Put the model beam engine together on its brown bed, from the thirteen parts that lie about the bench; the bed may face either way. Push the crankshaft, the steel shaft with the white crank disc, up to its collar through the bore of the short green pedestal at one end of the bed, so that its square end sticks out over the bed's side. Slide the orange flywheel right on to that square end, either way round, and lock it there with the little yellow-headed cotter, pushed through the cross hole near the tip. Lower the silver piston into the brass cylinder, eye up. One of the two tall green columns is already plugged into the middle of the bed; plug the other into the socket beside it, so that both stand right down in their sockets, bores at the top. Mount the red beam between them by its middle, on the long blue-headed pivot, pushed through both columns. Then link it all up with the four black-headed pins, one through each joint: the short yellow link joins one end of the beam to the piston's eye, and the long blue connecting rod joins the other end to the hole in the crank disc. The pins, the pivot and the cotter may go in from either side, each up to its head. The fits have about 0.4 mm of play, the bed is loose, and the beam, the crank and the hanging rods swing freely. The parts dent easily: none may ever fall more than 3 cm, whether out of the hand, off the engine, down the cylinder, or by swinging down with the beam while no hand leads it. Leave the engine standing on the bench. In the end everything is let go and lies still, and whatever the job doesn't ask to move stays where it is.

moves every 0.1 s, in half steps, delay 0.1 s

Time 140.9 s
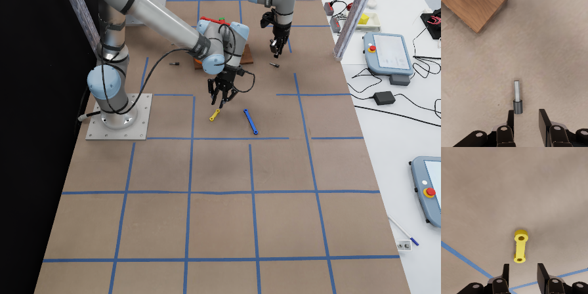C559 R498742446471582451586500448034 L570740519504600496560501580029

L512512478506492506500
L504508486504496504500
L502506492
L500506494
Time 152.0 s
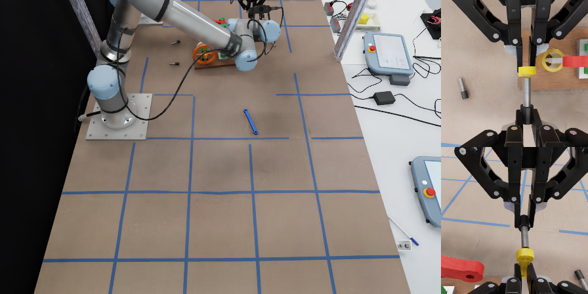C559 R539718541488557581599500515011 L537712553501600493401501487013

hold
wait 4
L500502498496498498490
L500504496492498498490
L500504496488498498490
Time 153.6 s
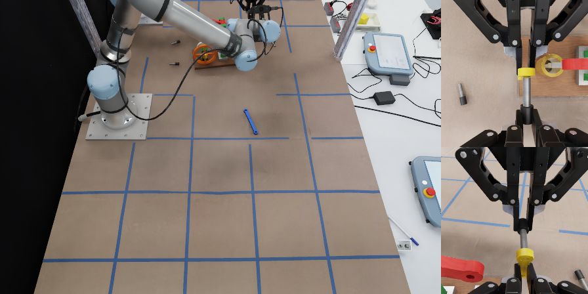C559 R539718541488557581599500515011 L537713552503599486401501486013

L500504498
L502504498
L502504498
L502504498
L502506498
L500506498
L498506498
L498504498
hold
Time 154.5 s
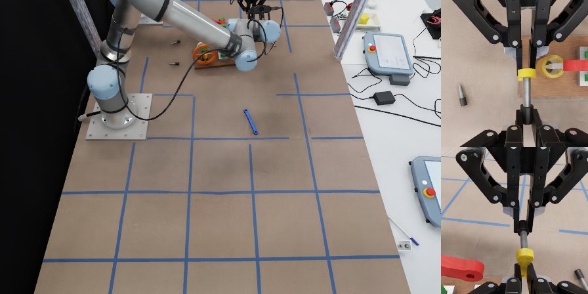C559 R539718540488557581599500515011 L537713552503599486401501486013

L500502500504500502490
L500500500506498502490
L500496500514498504490
L502490500522498504490
L500486500528500504490
L500482500532500504490
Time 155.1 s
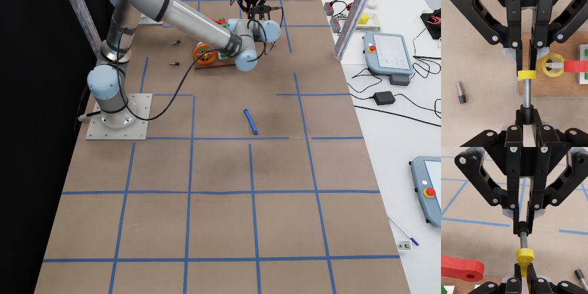C559 R539718540488557581599500515011 L537713552502600491401500485013

L500482498536500504490
L500480498536500506490
L500484498528500504490
L500488498518500502490
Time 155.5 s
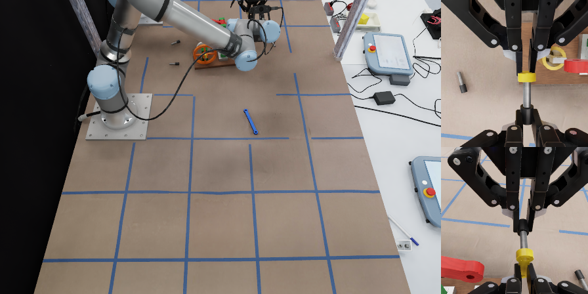C559 R539718541488557581599500515011 L537712552500600506401500486014

L502492498510500502490
L502494498
L502494498
L500496500
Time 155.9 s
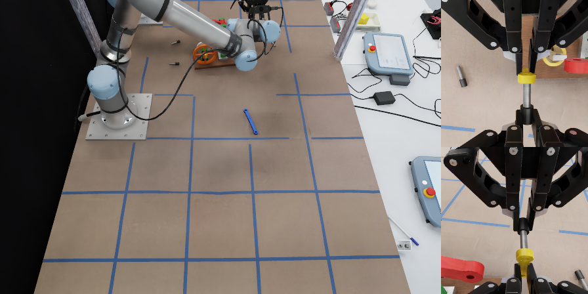C559 R539718541488557581599500515011 L537711551498599512401500486013

L500496500
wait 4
R500498500
R500498500496500500490
R500498504
R500496508492500500490
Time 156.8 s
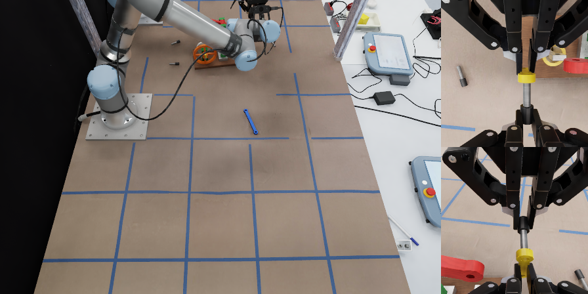C559 R539718540488557581599500515011 L537710551498599512401500486013

R500496512494500498490
R498496516
R498496516
R498496514
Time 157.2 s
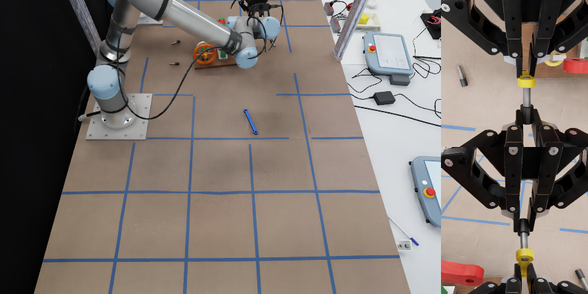C559 R539718542488560579599501515011 L537710551499599512401500486013

R500498510
R500498506
R500498504
hold
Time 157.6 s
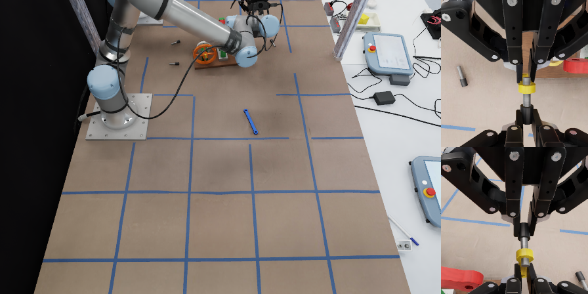C559 R538717543488560579599500515011 L537710551499599512401500486013

hold
hold
R502498500500500500520
R502498500500500500520
R500498500500500500520
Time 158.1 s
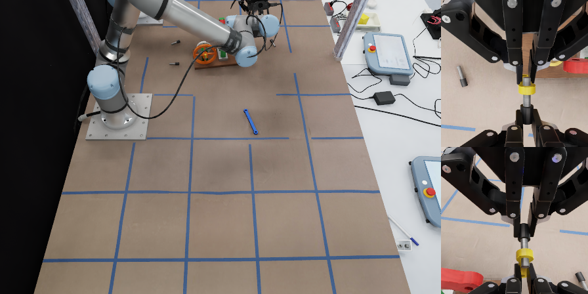C559 R538717543488560579599500515011 L537710551499599512401500486013

R500500500500500500520
R500502500500500502511
hold
hold
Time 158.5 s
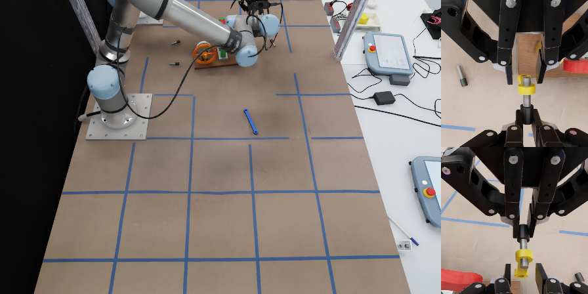C559 R539717543488560579599500515031 L537710551498599512401500486013

hold
hold
hold
hold
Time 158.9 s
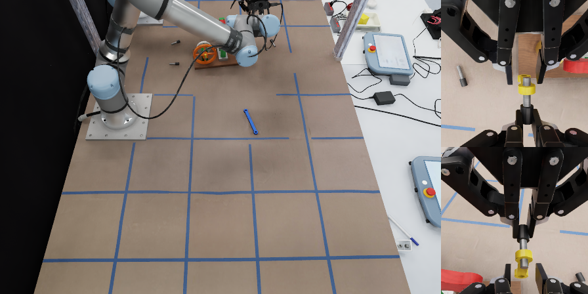C559 R538717543488560579599501515031 L537710551498599512401500486013

R500496494
R502492490
R502482478
R504472468498502500500
R495458448492508502500
R487448434488516506500
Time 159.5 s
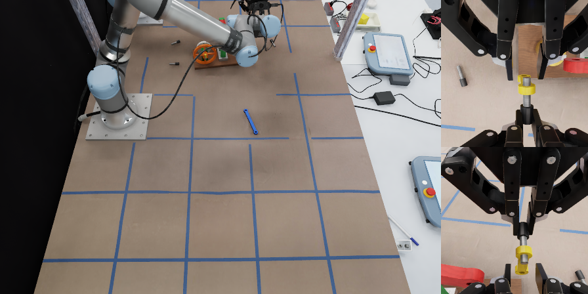C559 R539716541487560579599501515031 L537710551498599512401500486013

R469438418478530512500
R451432410470542520500
R431430411462560526500 L498500500
R415430415456574528500 L494500500498500502490
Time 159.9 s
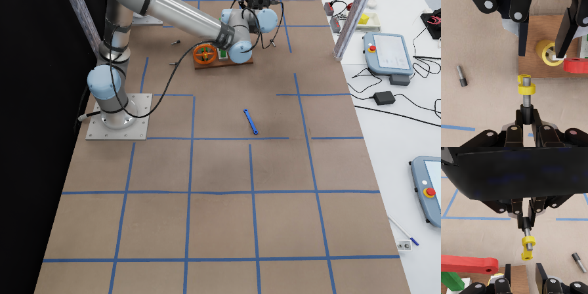C559 R536709532493566575600507504031 L537710551498599512401500486013

R401434429454586530500 L486502498494500508490
R393438441452596530500 L476502498490500512490
R388446461452602526500 L464504498486498518490
R384450475454608524500 L456502498482498522490
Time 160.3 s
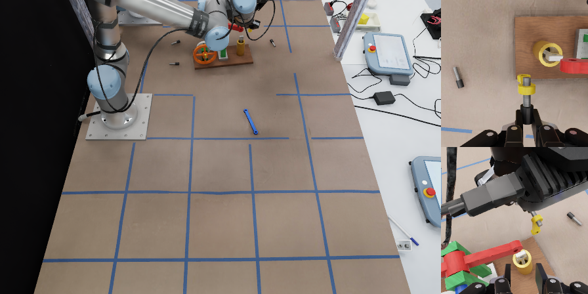C559 R525701523506579561593517469031 L535711551496599510401497486013

R384458495456610518500 L448504499478498526490
R382462509458612514500 L444504499476498528490
R386470527462610510500 L446504499478498526490
R390476539466608506500 L452504498480498524490
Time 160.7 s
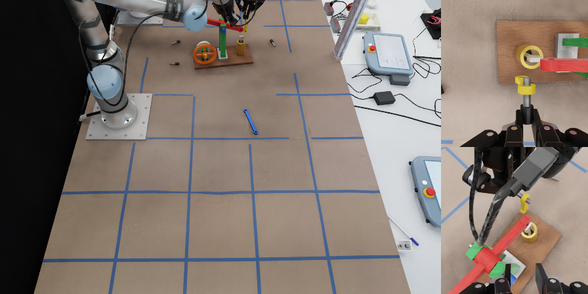C559 R511696522520591538568515428031 L530711551486599502402486485013

R402482549472596500500 L462502498484498518490
R413488555476586496500 L470502498488500514490
R432490549482566494500 L480500498492500510490
R448494543486550494500 L486500500496500506490
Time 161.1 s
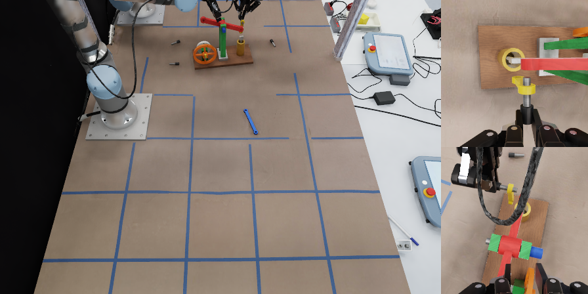C559 R498695528529595515532505406031 L525712551477597495404477486013

R466496528490532496500 L492500500
R480496518494520498500 L494498500
R490498508498510498500
R496498504
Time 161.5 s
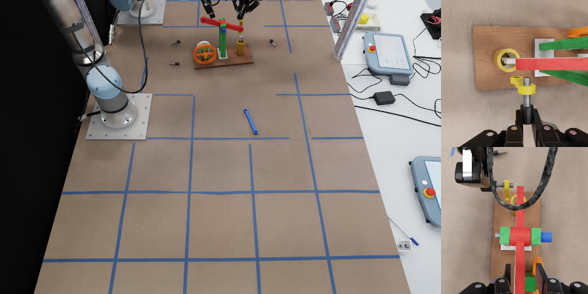C559 R493694532532595505517500401031 L524712551476597494404475486013

hold
hold
hold
hold
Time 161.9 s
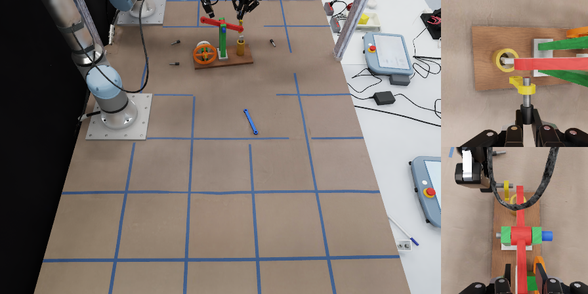C559 R493694532532594505515500401031 L523712551475597494404475486013

hold
R500506500
R502510500
R504522500502502502500
R508534500
R510546500504502502500
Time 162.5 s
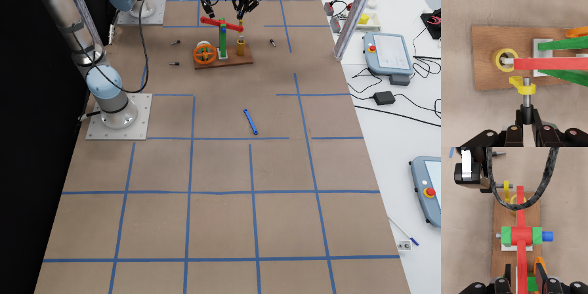C559 R493695532533594505515500401031 L523712551475597494404475486013

R512554502
R512552502
R512548502
R510538502
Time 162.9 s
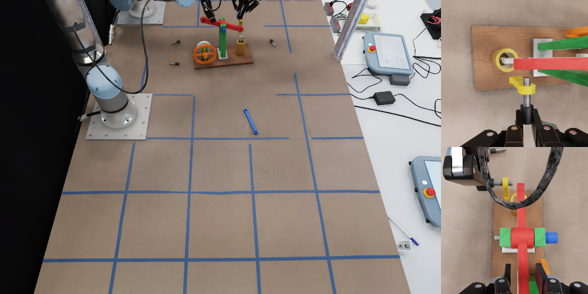C559 R495700532532594506514501401031 L523712551475597494404475486013

R508530500
R504522500502500502470
R502514500502500502470
R502510500502500502470
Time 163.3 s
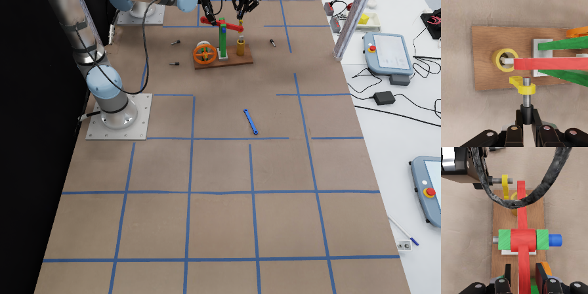C559 R495704533532594506514502401031 L523712551475597493404475486013

R502506500
R502504500500500500484
R500504500500500500488
R500502500498500500488
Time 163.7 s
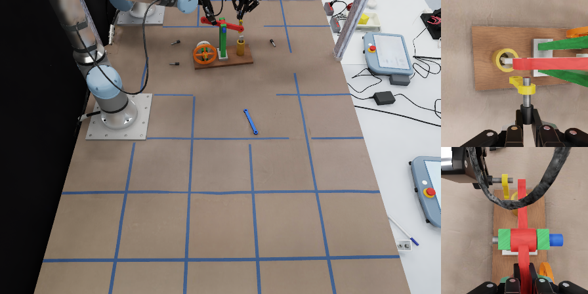C559 R496705533532594507514503401013 L523712551475597493404475486013

R500502500498500500488
hold
hold
hold
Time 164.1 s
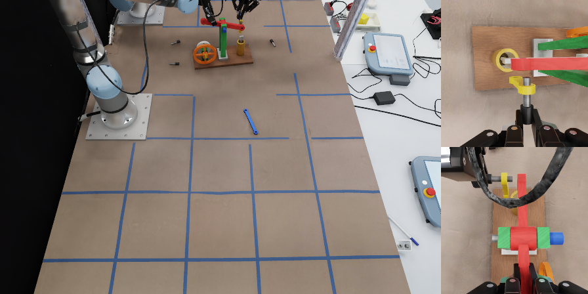C559 R496706533532595506514502401012 L523712551475597494404475486013

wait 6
L500508498492500498490
L502516496486500498490
L502522492480498496490
L502524490476498496490
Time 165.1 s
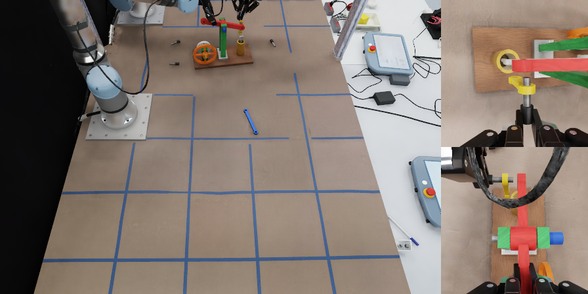C559 R496705533532595506514502401012 L524713550476597491404475487013

L500518490480498496490
L500512490486498498490
L500506492492500498490
L500502494
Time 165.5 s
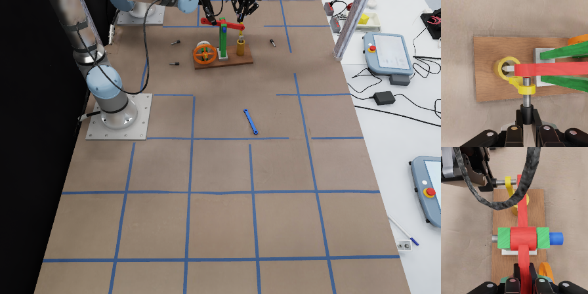C559 R496705533532595506514502401012 L524715549477596483404475488013

L500502496
L502502496
hold
L500502496
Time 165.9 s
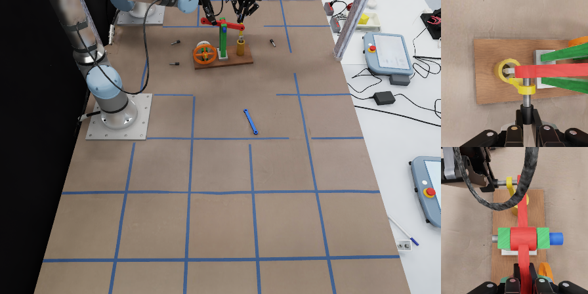C559 R496705533532595506514502401012 L524716549477596482404475489013

L498504498
L496504496
L496506496
L496506496
L498506498
L500504498
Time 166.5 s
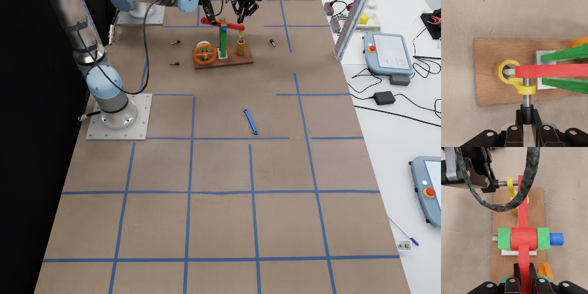C559 R496705533532595506514502401013 L524716548478596482404476489013

L502504498
hold
L500502498
L498500498502500502490
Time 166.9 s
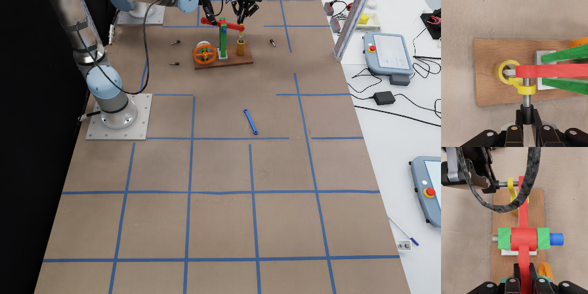C559 R496705533532595506514502401012 L524717548478596482404475489013

L496498498506500502490
L496496498510500502490
L498494500512500502490
L500492500514500502490
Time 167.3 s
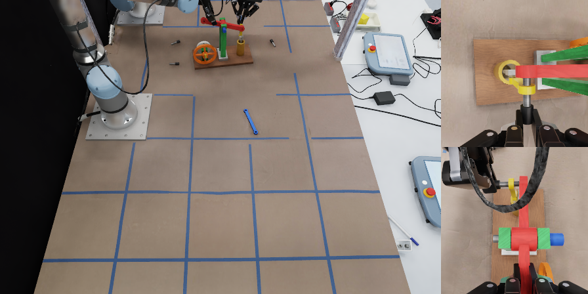C559 R496705533532595506514502401012 L524716548477596484404475488013

L500492498514500502490
L500492498514500502490
L500494498512500502490
L500496500508500502490
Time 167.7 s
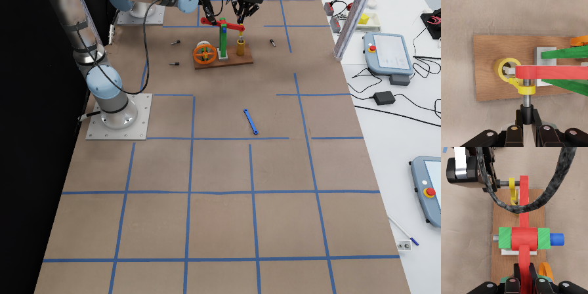C559 R496705533532595506514502401013 L524716548476597489404475487013

hold
hold
hold
hold
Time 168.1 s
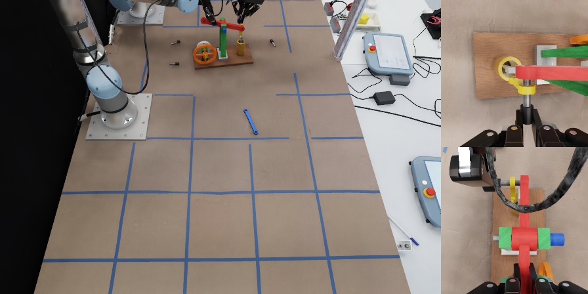C559 R496705533532595506514502401012 L524715548476597492404475486013

hold
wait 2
L500500502496502500490
L500500502492502498490
L502500502486506498490
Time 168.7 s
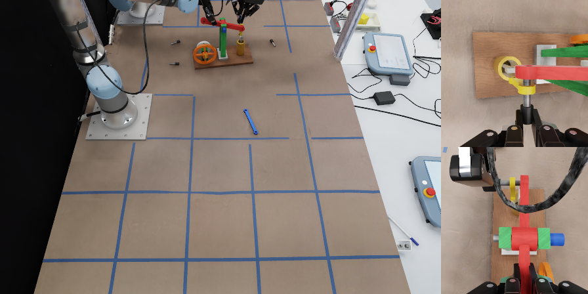C559 R496705533532595506514502401012 L524715548476597492404475486013

L502500504480506496490
L502498500484506496490
L502498498488504496490
L502498496492502498490
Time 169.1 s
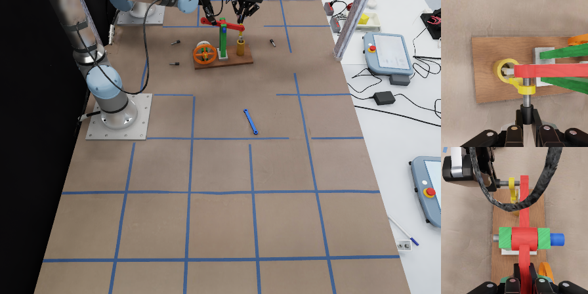C559 R496705533532595506514502401012 L524716548476596486404475490013

L502498496
L500498496
hold
L500500498
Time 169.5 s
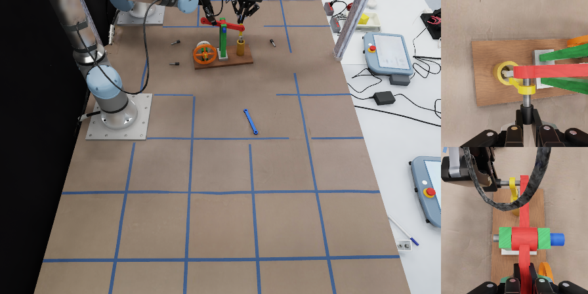C559 R496705533532595506514502401012 L524716548476596484404475492013

L500502498
hold
L502502498
L504502498
L504504498
L502504496
L498504496
L498502498
L498502496
L500502498
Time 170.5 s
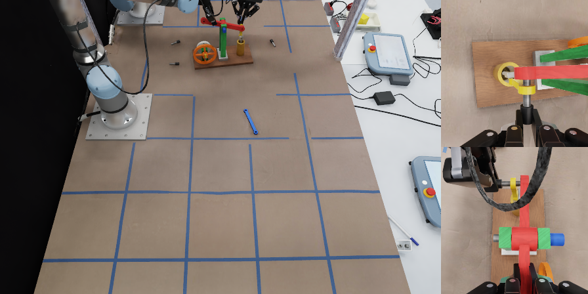C559 R496705533532595506514502401013 L524716547476596484404475492013

L502500498502500500490
L502498498506500500490
L502496498510500500490
L502494498512500502490
L500492498514500502490
L500492498514500502490
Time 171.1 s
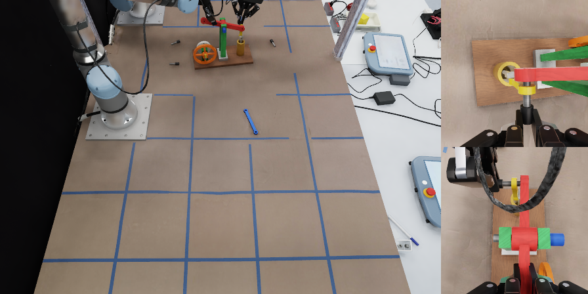C559 R496705533532595506514502401013 L524716547476596487404475491013

L500492498516500502490
L500494498512500500490
L500496498508500500490
hold
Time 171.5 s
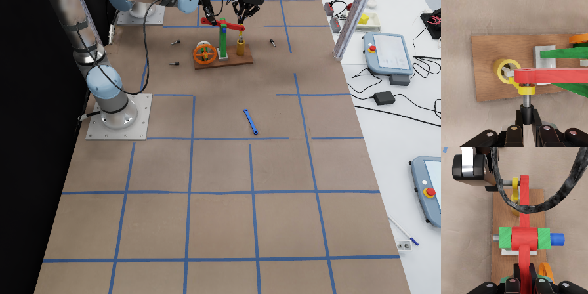C559 R496705533532595506514502401013 L524715547476597493404475490013

hold
hold
hold
hold
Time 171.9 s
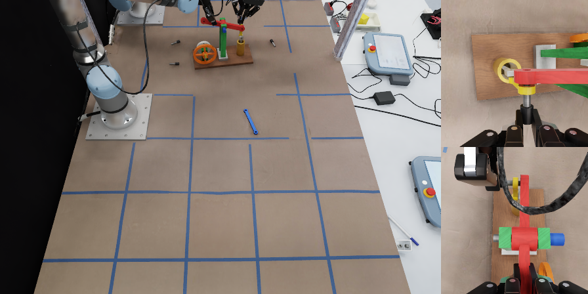C559 R496705533532595506514502401013 L524715547476597494404475489013

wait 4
L500500498
L500500496500498500490
L500500494
L500500494500496500490
L502500492
L502500492496500500490
L502500492
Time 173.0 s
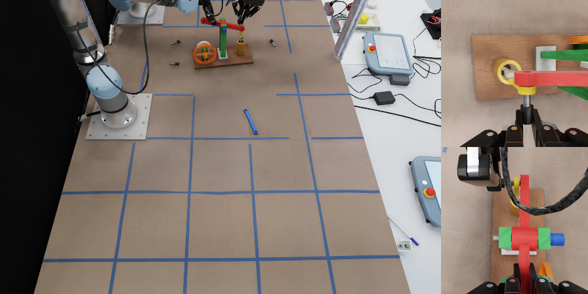C559 R496705533532595506514502401013 L524715546476597494404475488013

L502500492494504500490
L504500494498504500490
L504500494
L504500494502506500490
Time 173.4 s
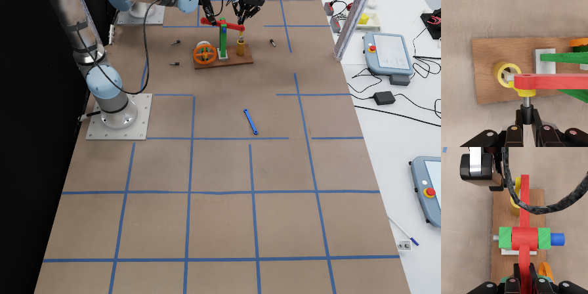C559 R496705533532595506514502401013 L524715545476597492404475489013

L502500494502506500490
L502498494504504500490
L500498494506500500490
L500498494506498500490
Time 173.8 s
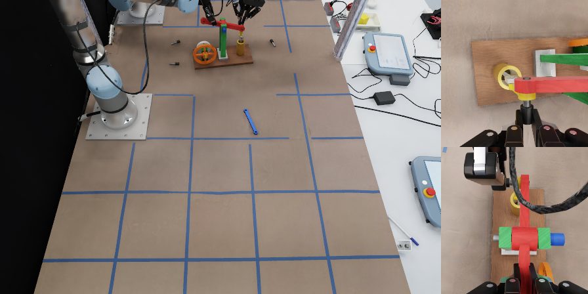C559 R496705533532595506514502401013 L525715544475597494404475491013

L500498494506496500490
L500500494
L500500494500496500490
L500500492498494500490
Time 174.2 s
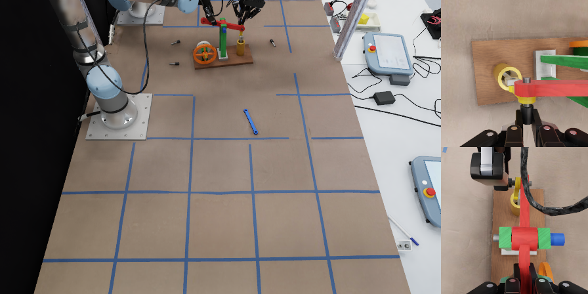C559 R496705533532595506514502401013 L525715543475597495404475490013

L500502494
L500502492496496500490
L500502494496500500490
L502502494494502500490
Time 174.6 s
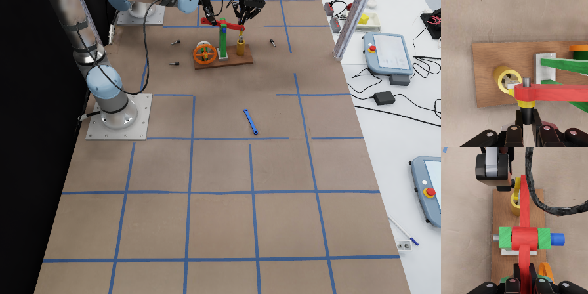C559 R496705533532595506514502401013 L525715542476597494404475488013

L502502494494502500490
L502500496498502500490
L502500496502502500490
hold
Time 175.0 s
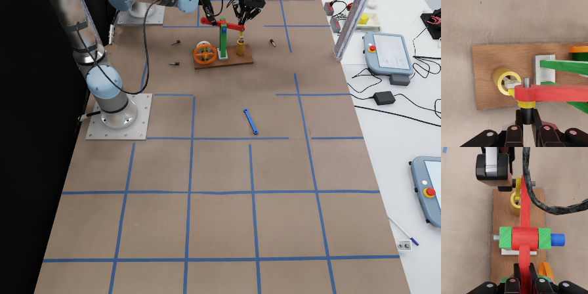C559 R496705533532595506514502401013 L525715542475597493404475489013

hold
hold
hold
hold
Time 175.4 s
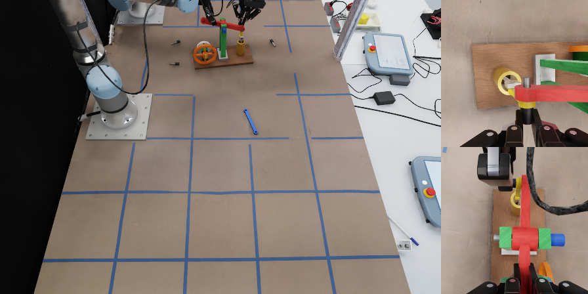C559 R496705533532595506514502401013 L525715542475597494404475489013

hold
hold
L500500500500500500514
L500498500500500498514
L500498500500500500514
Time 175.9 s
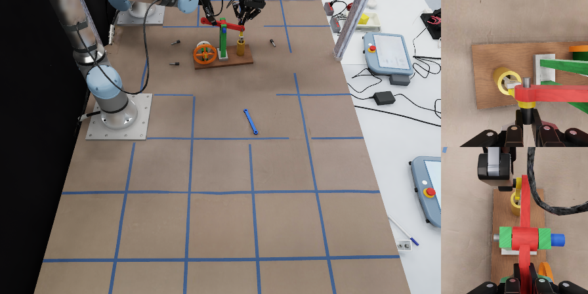C559 R496705533532595506514502401013 L525715542475597494404475489013

L500498500500500500514
L500498500500500500513
hold
hold
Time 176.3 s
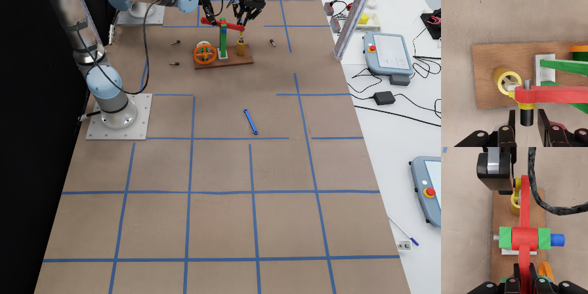C559 R496705533532595506514502401013 L525715542475597494404475489027

L502494500
L504488500
L508476502
L512466504
L526468510500498496500
L538470518498496494500
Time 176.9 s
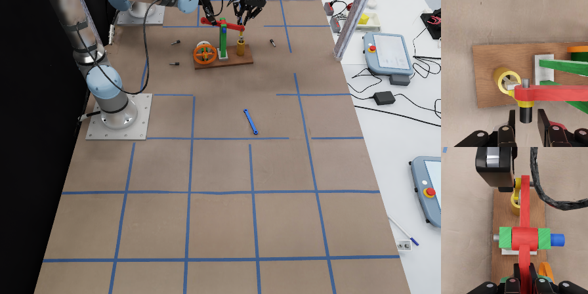C559 R496705533532595506514502401013 L526713542475597494404475489027

L560492529498492490500
L576512539498488486500
L601550551498484482500
L617580561498480478500
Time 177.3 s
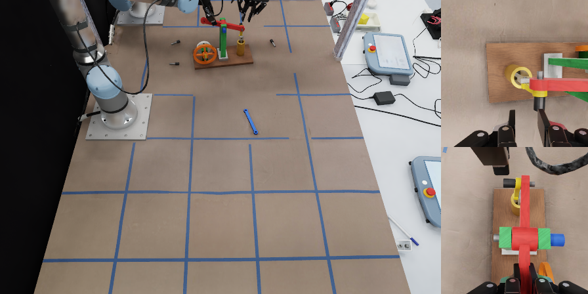C559 R496705533532595506514502401013 L532711544479597492403478487027

L629606569498478476506
L635622575496476474506
L635626575496476474507
L633626575496476474507
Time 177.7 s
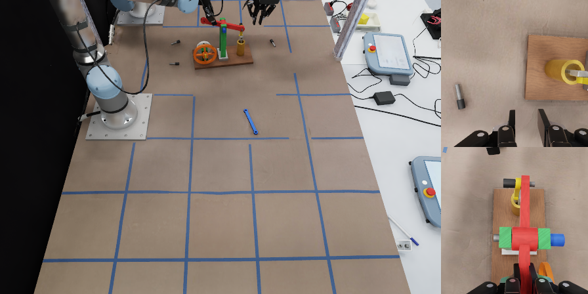C559 R496705533532595506514502401013 L547721552490599490403488479029

L617614567496478478500
L603602559498482480500
L578582547498486484500
L560564535498488488500
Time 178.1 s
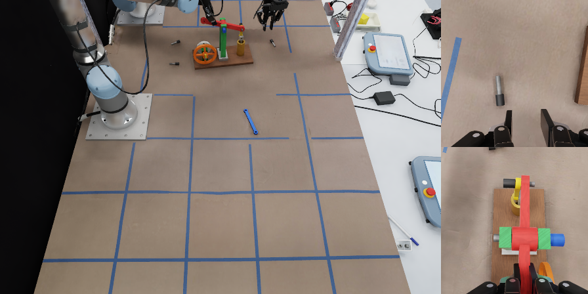C559 R496705533532595506514502401013 L561735560500599488405497470034

L538544526500492492500
L524528516500496496500
L512518510
L506512506
